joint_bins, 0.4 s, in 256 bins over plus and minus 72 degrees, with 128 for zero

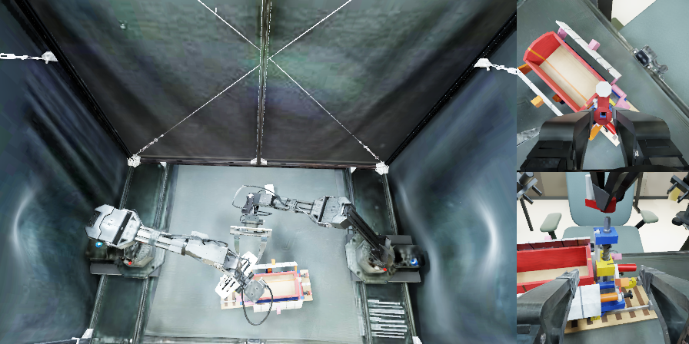R joints -20 42 -16 76 101 -121, -45 28 181, -99 5 -13, 4 100 3, 62. L joints -13 4 0 -11 63 29, -135 32 228, -25 -32 -92, -76 64 -2, 18. Camera -229 15 1235, 45 -1 -89, 2 -100 2

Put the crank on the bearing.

128 128 128 128 128 128 251 128 128 129 128 127 128 0
